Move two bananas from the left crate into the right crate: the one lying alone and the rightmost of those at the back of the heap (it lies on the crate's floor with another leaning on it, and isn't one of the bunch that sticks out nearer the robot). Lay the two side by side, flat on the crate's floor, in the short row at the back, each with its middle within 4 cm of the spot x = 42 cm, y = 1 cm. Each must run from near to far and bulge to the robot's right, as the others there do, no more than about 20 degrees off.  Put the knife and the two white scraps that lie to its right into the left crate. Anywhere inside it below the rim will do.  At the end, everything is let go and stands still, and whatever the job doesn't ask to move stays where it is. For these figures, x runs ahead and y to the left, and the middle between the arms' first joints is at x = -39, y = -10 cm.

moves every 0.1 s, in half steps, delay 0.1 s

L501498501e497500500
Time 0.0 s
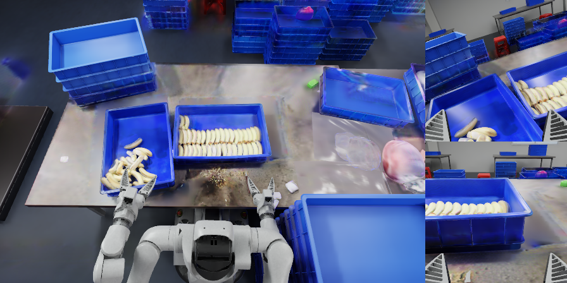C559 R572804376503535594600499497119e547765214 L426742356504536593596526486119e424761217

L502490504501504499500e489502506
L504482507504508498500e478506512
L503472511507512498500e468510520
L505464515510514495500e456512527
L506458520510516495500e446510534
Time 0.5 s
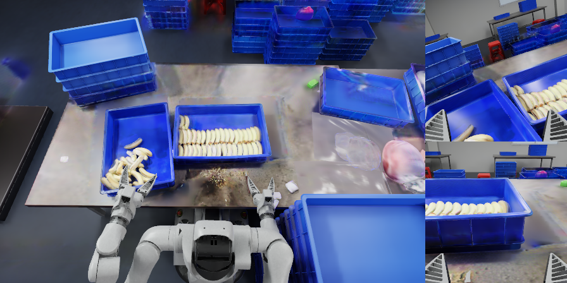C559 R572804376503535594600499497119e547765214 L426739358510533594595525481119e419761220

L505458524510520495500e435506543
L502460530508522494500e430504552
L500464535505522494500e426502559
L500472544503522494500e423496568
L500482552501522496500e425492575
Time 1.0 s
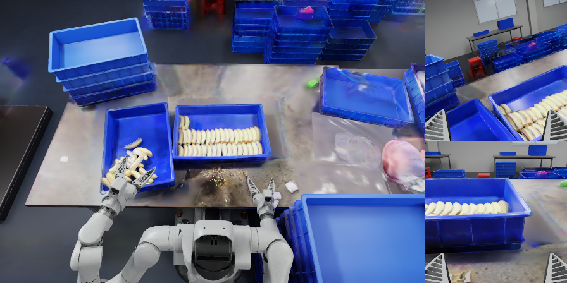C559 R572804376503535594600499497119e547765214 L427731366528527592592521466119e403762232

L498492561497520497500e428488580
L498504567493520499500e429478587
L498520575487518502500e434472591
L498534578485516505500e442466594
L496546581482514508500e449460592
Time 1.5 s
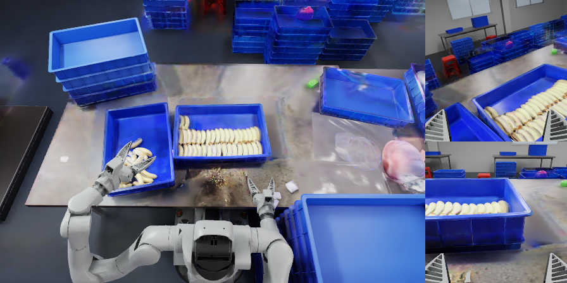C559 R572804376503535594600499497119e547765214 L426735383544534583585516449119e386757252

L491558580479512511500e459454591
L484568576475508515500e465448588
L476576570474504519500e473444584
L465580563474500522500e482444578
L455582554474496522500e487444570
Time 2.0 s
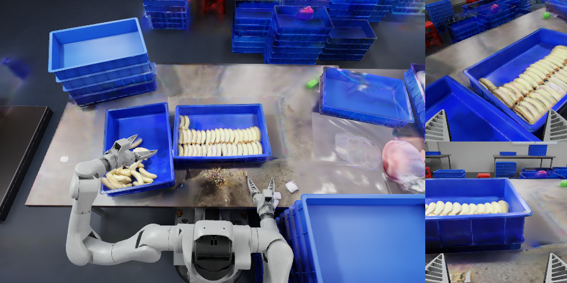C559 R572804376503535594600499497119e547765214 L422755402544557570579513440119e377746274

L443578543474494525500e494444562
L432572532475492526500e498446555
L426562524478492526500e502448548
L424554517480490525500e503452541
L425542510482490525500e505458535
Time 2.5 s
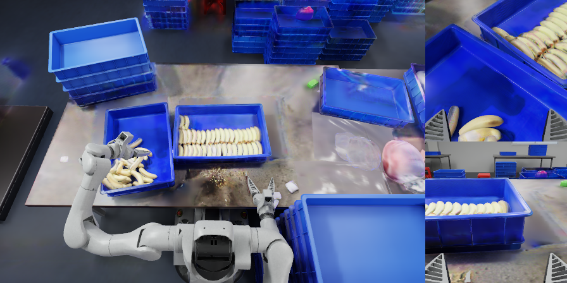C559 R572804376503535594600499497119e547765214 L407777410525579555579516441119e376734288

L429528505487490520500e507464528
L441520502489492517500e505472521
L453514500491494513500e505478515
L472502501496496507500e503486508
L486494503e501494501
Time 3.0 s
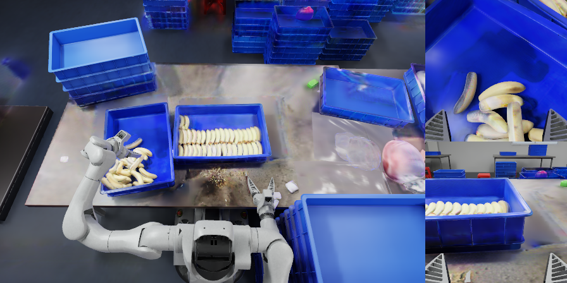C559 R572804376503535594600499497119e547765214 L393785410510588547580521444119e377726294

L494498500
L494500500
L496500502
hold
hold
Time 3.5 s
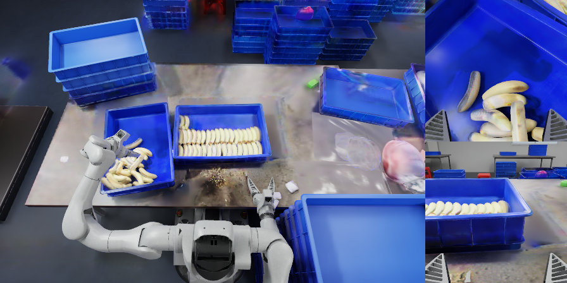C559 R572804376503535594600499497119e547765214 L392784411509588547580522445119e377726294

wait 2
L500502500e500500500
L500504503e500502503
L500510506499500499500e500502506
L499510510498502496500e500504511
L499510516e500504511
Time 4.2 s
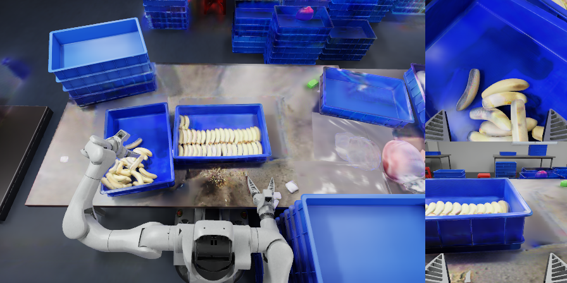C559 R572804376503535594600499497119e547765214 L391787411509588546581521444119e377726296

L498512520498504496500e500504514
L498518523497504494500e501506520
L495508528500504494500e501504520
L494506533503504494500e501504520
L497512533501504493500e501504523
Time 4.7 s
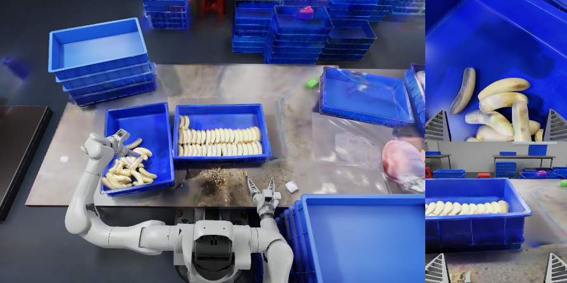C559 R572804376503535594600499497119e547765214 L390794415514590542580515441119e378727300

L497516533500506494500e502502527
L497510535503506494500e502500527
L496506537503506494500e504498528
L493512534500506494500e503496532
L494502538503506494500e504492534
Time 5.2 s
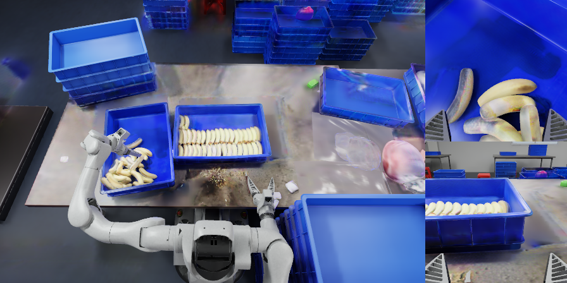C559 R572804376503535594600499497119e547765214 L389803420519591537577509437119e378728307

L491496539503504494500e504488531
L487498534503504497500e505486530
L487488537504506498500e504484528
L486490533504506498500e505484527
L483486530504504498500e505482524
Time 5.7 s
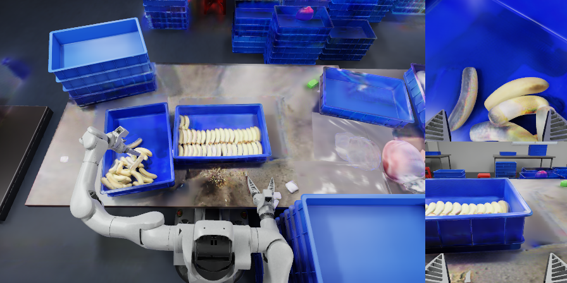C559 R572804376503535594600499497119e547765214 L385809425523591534575506434119e379725314

L480486528e505480521
L478484526504502498500e505478521
L475482524506504500500e505478518
L475476524506504500500e505480515
L475478518e505480513
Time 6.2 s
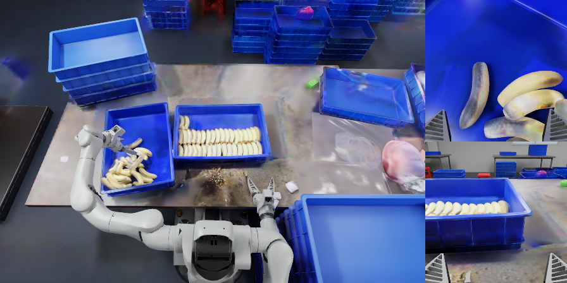C559 R572804376503535594600499497119e547765214 L379811428524591533573505432119e380721319

L478482515504502501500e503482511
L479480513e503482508
L482482511503500503500e503486506
L486480512e503488506
L489488509e502492504
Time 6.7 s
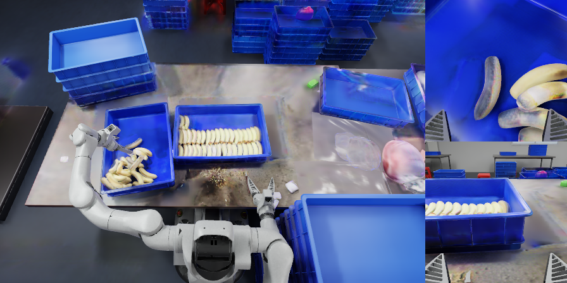C559 R572804376503535594600499497119e547765214 L373809428523591533573506432119e381718321

L492490506e501494501
L499494504e500496500
L503494503
L503496503
L503498503
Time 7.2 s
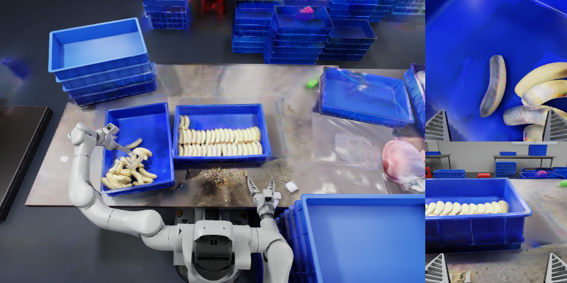C559 R572804376503535594600499497119e547765214 L371808429523591534573507432119e382717322

L504498501
L504498501
L507508510503508500460
L510516515504516498460
L512524517504518498460
L512526517504516498467
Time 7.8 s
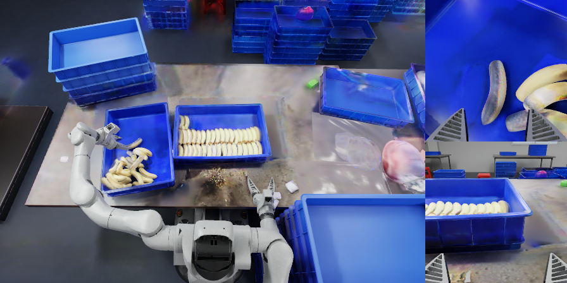C559 R572804376503535594600499497119e547765214 L373809432525590535568509427071e382717324

L513526515503516497475
L513528515503516497494
L513528518503516497500
L513528515504514498500
L513530512501510499500
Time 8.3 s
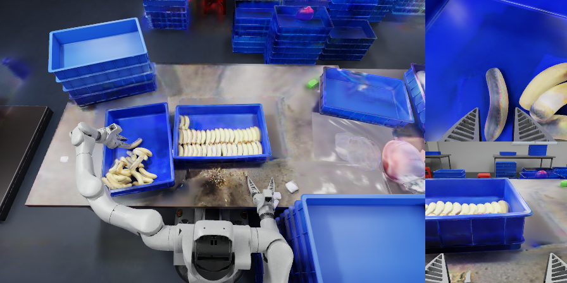C559 R572804376503535594600499497119e547765214 L375814436532588534558511419040e386721333

L510532510e518506530
L512534508500504500500e516504526
L511520518
L509516517
L507520510
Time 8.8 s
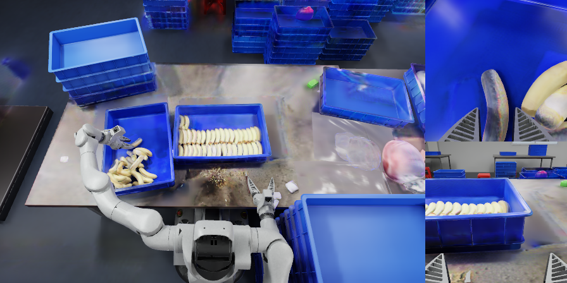C559 R572804376503535594600499497119e547765214 L378821439534588534554511417040e390723339

L506524503
L506524503
L506524503e515508519
L503516503500502500469e512506517
L500492511503502500469
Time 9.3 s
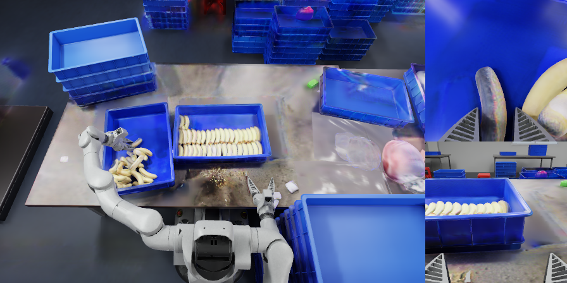C559 R572804376503535594600499497119e547765214 L379826440534588533554510417035e392725342

L499506499500500500480
L498510493499500501481
L498506496499500501481
L497474497
L496442499
